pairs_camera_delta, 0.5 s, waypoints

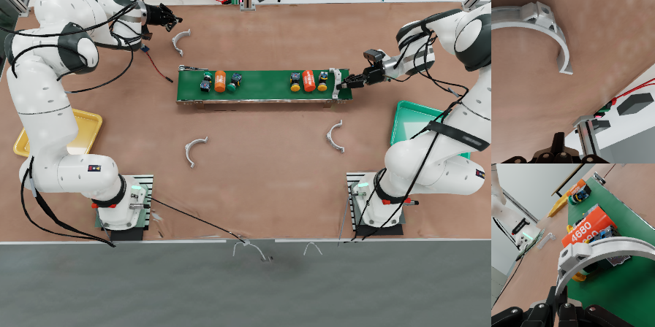R 401 -331 1083, -94 28 17, 0 -51 86, 7. L -307 -666 1170, 69 -24 68, -36 -93 5, 0. Camera 1068, -1 -27 -96

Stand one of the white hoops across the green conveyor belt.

R: position x=-2 y=+1 z=+1 rotation rx=-0.2 ry=+0.0 rz=+0.0 grip=+29 | L: position x=+0 y=+0 z=+0 rotation rx=-0.3 ry=-0.1 rz=-0.5 grip=+1
